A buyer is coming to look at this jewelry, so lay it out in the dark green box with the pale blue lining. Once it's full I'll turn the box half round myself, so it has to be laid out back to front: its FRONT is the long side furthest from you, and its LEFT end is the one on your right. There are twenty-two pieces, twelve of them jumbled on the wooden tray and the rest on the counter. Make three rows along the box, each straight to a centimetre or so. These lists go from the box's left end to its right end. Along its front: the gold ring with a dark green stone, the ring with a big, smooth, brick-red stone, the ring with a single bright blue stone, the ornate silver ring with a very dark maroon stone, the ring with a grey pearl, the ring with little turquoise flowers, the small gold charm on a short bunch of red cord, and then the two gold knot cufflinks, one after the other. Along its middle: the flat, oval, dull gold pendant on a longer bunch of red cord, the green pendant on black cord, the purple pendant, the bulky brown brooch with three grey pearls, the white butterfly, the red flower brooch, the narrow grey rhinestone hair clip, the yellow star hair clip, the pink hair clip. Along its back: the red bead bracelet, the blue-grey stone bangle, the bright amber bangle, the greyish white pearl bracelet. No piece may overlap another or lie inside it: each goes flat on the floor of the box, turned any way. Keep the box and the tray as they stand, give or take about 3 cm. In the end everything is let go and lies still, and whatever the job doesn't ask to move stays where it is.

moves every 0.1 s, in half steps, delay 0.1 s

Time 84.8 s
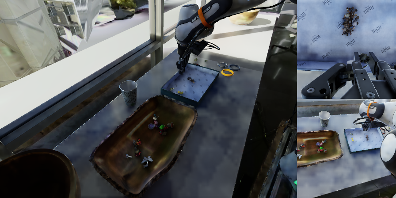C541 R546629455500600500446500416021e605510366

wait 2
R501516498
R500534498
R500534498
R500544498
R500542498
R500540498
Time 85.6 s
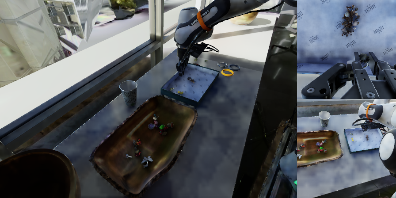C541 R546633455500600500446500416021e604512367

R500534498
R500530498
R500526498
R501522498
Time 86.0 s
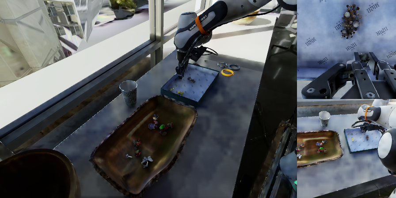C541 R546637455500600500446500416021e603514368

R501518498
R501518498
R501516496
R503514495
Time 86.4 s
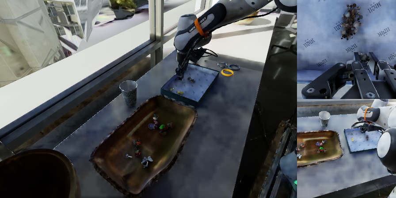C541 R546639455500600500446500416021e602514369

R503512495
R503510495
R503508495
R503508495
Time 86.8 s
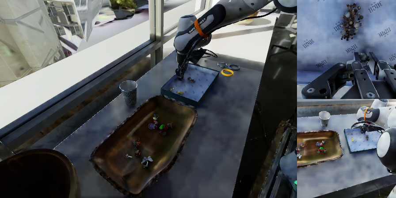C541 R546640455500600500446500416021e602515369

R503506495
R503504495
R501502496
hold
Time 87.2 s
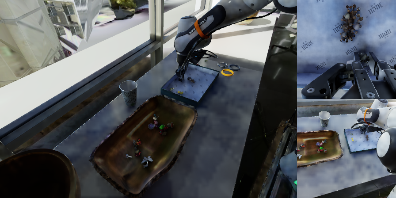C541 R546641455501600500446500416021e602515369

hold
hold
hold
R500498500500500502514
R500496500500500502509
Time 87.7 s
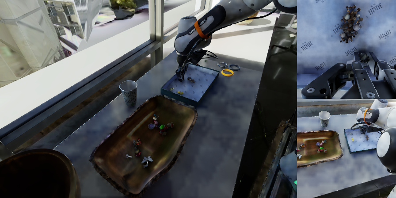C541 R546641455500600500446500416021e602515369

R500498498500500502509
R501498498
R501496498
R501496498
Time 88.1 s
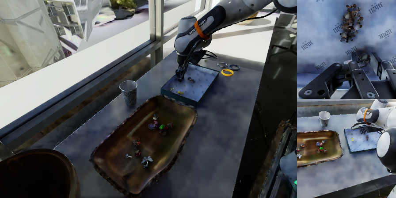C541 R546641455500600500446500416029e602515369

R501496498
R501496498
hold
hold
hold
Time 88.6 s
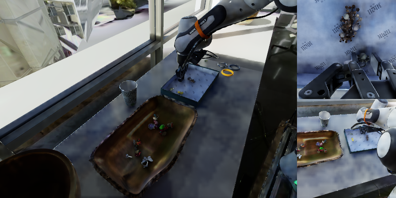C541 R546641455500600500445500416029e603514369

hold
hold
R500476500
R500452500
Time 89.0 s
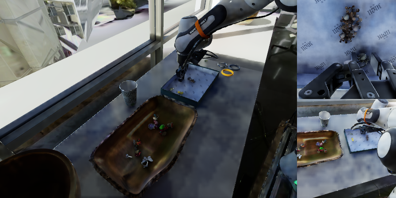C541 R546641454499600500446500416029e603514368

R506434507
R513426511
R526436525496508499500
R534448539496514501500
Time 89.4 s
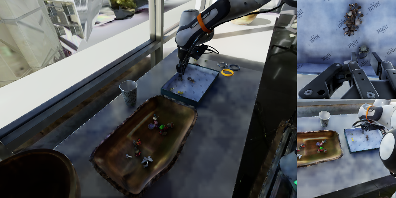C541 R546633457498600502445501416029e605511367

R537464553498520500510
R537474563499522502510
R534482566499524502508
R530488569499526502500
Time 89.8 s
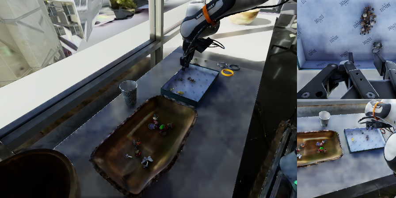C541 R553626464496600504439500421040e608510367

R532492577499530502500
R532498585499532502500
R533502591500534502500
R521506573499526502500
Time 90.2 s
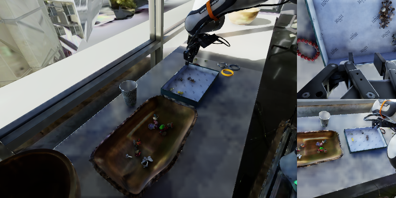C541 R561623476493599507427500431039e610511370

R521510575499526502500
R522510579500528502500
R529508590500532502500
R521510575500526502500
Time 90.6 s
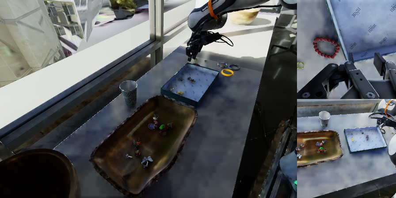C541 R566622484491599510421499439039e610514373

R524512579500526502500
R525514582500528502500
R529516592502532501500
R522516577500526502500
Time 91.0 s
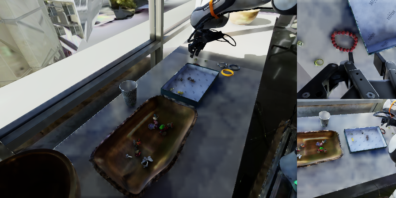C541 R572622495491599514414499450039e611518377

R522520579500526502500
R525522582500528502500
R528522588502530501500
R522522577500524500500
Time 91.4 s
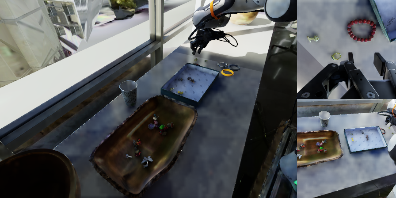C541 R578623506490598519407498463039e612525382

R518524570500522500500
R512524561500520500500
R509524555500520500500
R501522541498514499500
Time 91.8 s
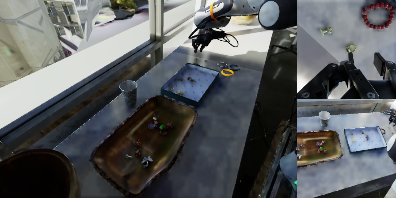C541 R583624515491597522404498471039e613531386

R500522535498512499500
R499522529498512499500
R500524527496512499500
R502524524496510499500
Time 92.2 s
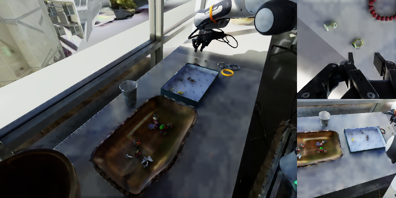C541 R584625518492597524403498475039e613535388

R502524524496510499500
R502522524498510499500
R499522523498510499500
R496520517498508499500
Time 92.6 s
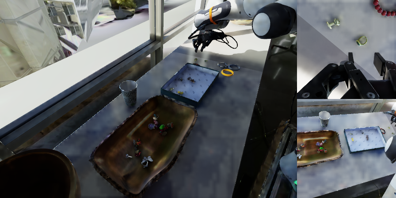C541 R586627521493597524402498479039e613538390

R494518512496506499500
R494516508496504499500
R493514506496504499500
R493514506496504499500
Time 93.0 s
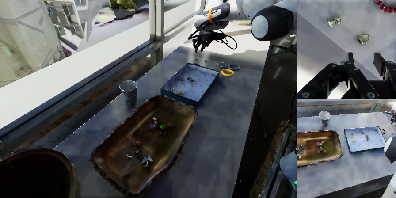C541 R586627522493597525402498480039e613540391

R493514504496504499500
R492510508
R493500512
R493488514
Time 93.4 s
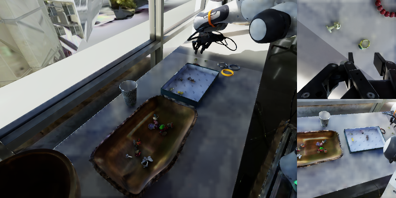C541 R585631521494597522402498482039e613542392

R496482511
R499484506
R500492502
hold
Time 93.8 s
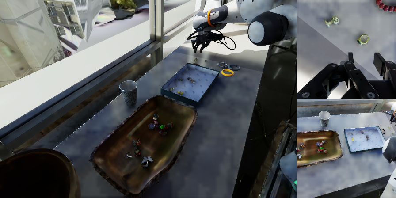C541 R585629523494597523402498482039e613544392

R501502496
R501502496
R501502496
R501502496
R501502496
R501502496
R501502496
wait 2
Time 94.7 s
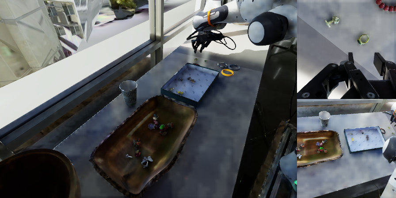C541 R585629523494597523402498482039e613544392

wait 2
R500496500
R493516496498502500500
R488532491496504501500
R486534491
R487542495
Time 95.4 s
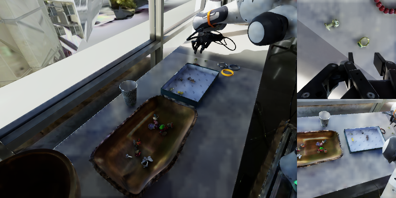C541 R585632522494597521402498483039e613544392

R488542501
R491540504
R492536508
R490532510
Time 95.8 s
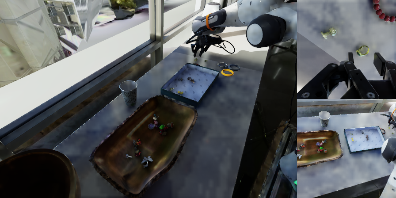C541 R584637520495598520401498483039e612546393

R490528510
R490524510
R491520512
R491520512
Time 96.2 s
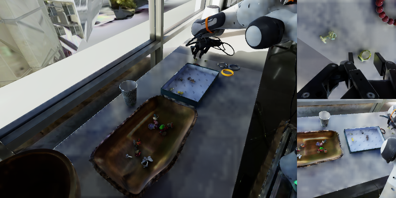C541 R585639520495598520401498483039e612547393

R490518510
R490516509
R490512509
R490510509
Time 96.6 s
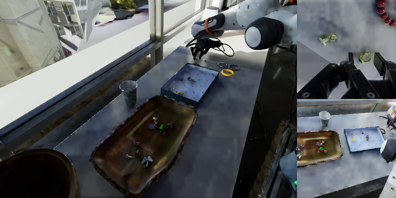C541 R585641520495598520401498483039e612548393

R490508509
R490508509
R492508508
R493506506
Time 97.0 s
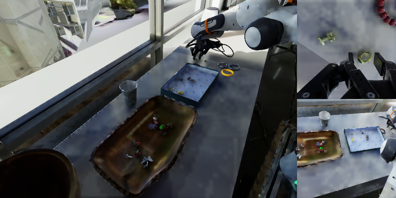C541 R584641520495598521401498483039e612548393

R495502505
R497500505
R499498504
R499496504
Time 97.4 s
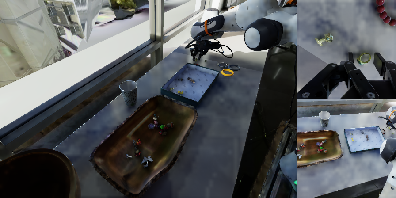C541 R584642521494598521401497484039e612549393

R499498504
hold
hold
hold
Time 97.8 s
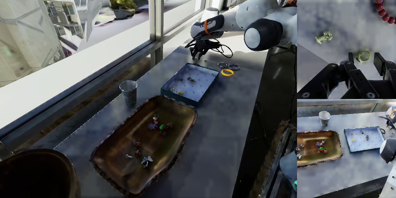C541 R583642521494597522401497484039e612549393

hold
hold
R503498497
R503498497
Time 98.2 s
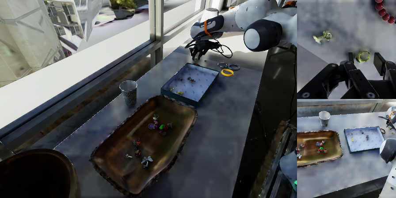C541 R583642521494597522401497483039e612550393

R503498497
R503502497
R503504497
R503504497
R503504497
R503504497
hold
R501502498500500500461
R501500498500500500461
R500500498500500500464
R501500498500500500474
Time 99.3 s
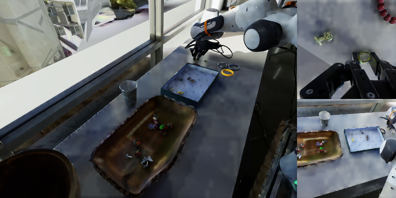C541 R583643521494597522401497484024e612550393

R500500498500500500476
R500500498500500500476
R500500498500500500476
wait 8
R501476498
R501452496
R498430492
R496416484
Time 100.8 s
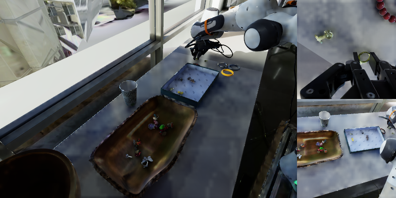C541 R583640522493597522401497484024e612548393

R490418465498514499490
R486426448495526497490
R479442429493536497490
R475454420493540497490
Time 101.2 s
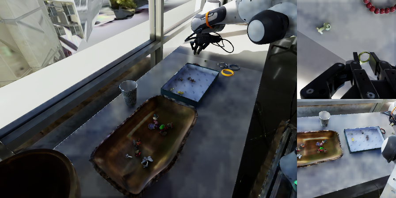C541 R581630520494597524400497491024e610541390

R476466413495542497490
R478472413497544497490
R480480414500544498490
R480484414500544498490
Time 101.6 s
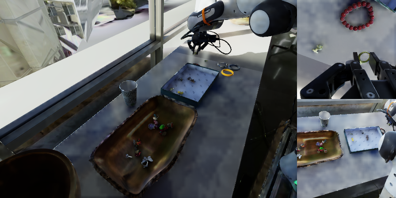C541 R576625508500598522401496515024e604530382

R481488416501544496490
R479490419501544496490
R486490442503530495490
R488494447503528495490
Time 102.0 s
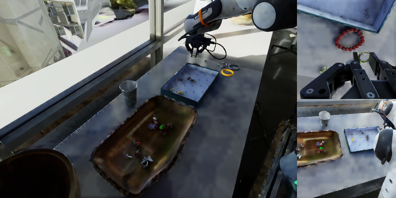C541 R571625497504598520407496536024e600523375

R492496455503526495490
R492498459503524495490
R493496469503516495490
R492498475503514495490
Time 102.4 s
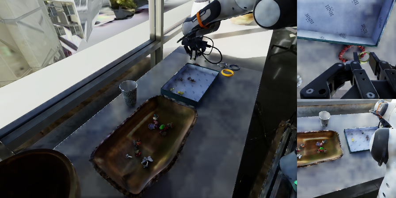C541 R570626491506598519411497546024e597521372

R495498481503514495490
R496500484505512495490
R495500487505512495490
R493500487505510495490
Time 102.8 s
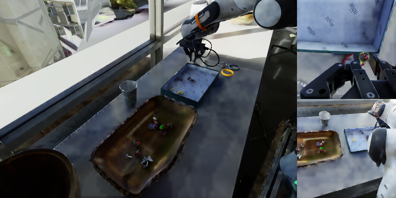C541 R569628488508598518416497554024e596520370

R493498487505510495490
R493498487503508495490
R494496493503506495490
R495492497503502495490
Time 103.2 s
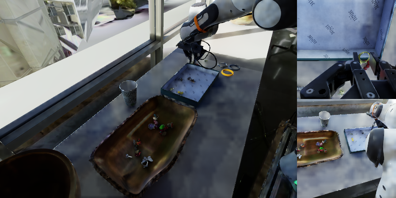C541 R568629486509598518418497558024e595520369

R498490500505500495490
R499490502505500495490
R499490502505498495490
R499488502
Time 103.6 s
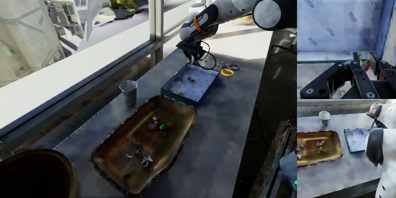C541 R568630485510598518419497559024e594520368

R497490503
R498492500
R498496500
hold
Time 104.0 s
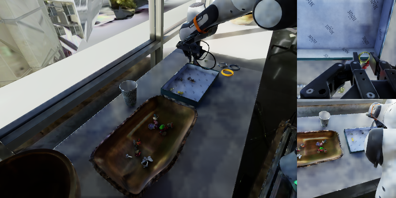C541 R568628486512597520419498558024e594520368

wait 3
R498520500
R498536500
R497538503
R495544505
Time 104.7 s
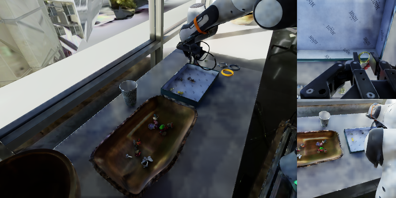C541 R568630485512597520419498558024e594520368

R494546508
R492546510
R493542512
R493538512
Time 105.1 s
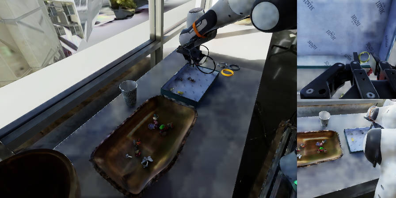C541 R568635484513597520418499558024e593521369

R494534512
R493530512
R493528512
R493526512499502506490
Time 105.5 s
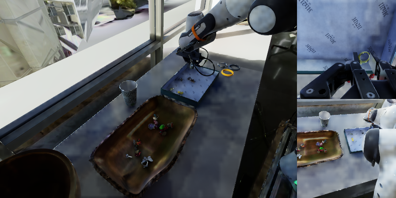C541 R568638484513597520418499557024e592523369

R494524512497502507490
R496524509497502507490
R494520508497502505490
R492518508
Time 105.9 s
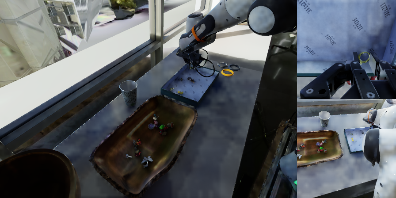C541 R568639485513597520418499558024e592523370

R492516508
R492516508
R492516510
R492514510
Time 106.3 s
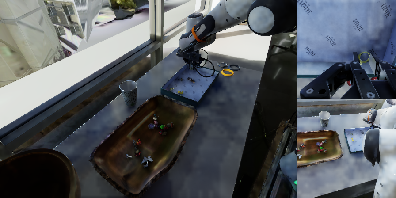C541 R568640484513597519419499558024e592524370

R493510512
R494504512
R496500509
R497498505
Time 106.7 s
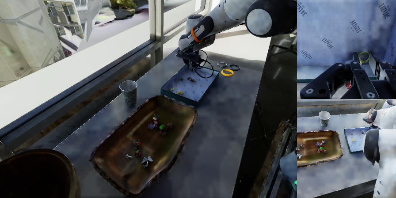C541 R568641485511598519419498559024e592525371

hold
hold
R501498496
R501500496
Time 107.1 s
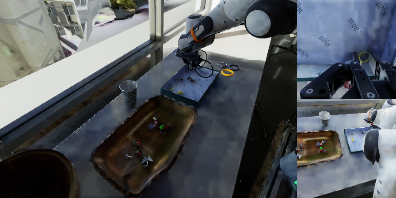C541 R567641486511597519419498558024e592526371

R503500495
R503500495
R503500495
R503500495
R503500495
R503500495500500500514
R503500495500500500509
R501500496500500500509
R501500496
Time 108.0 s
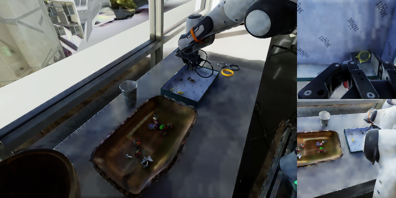C541 R567641486511597519419498558033e592526371

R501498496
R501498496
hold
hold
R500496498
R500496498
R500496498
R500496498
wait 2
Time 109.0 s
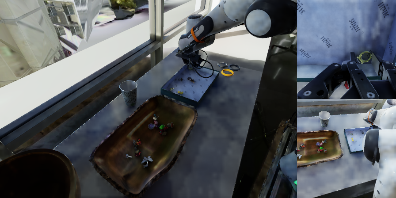C541 R567641486511598519419498558033e592525371

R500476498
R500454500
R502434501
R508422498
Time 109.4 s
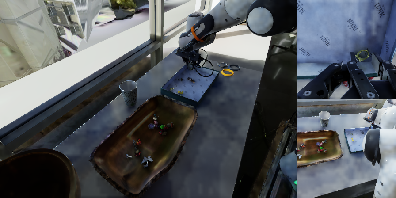C541 R566638486510597520419496558033e593524370

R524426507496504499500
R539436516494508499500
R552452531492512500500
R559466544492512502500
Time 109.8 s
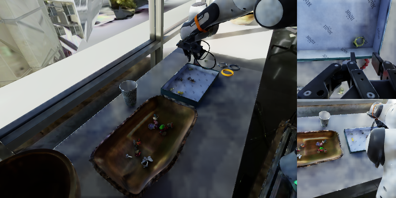C541 R569626487509598519420496560033e596519369

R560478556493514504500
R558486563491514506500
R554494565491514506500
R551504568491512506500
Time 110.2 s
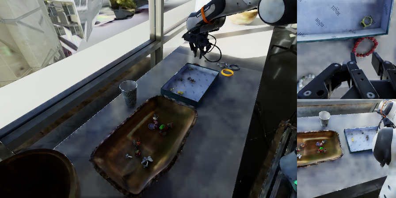C541 R580622492507599515425495566033e601519372

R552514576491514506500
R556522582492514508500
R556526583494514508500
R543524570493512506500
